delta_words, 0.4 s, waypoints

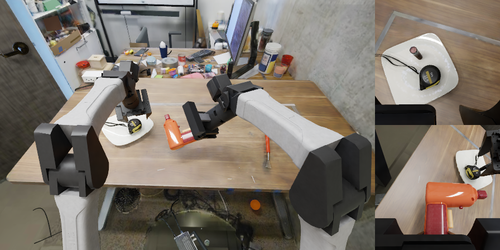R 36 477 413, -64 76 10, -32 -39 86, 37. L -204 498 508, -14 85 51, 95 -2 30, 74. Camera 623, 0 72 69, 100 0 0

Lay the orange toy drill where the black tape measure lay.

R right 0 tipaway 0 close 37 L right 56 up 62 near 37 cw 3 tipright 10
